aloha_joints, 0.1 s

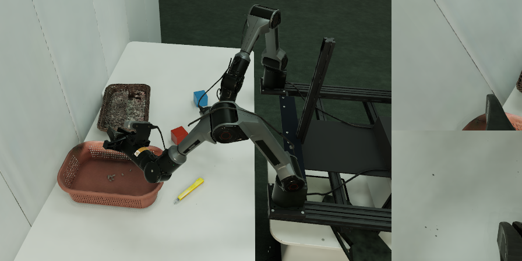R joints 60 114 -63 -9 30 33, 215 29 60, 16 20 -97, 55 -83 -8, 4. L joints 7 126 -70 57 -65 -1, 536 202 216, 74 -68 -3, -59 -62 -51, 30. Camera 215 966 968, 6 -73 -69, -100 -9 1
[0.128, 2.196, -1.229, 1.000, -1.143, -0.011, 0.30, 1.051, 1.982, -1.104, -0.162, 0.524, 0.582, 0.04]

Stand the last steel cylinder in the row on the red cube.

[0.052, 2.095, -1.050, 0.836, -1.118, -0.013, 0.30, 1.020, 1.906, -0.995, -0.257, 0.364, 0.556, 0.01]
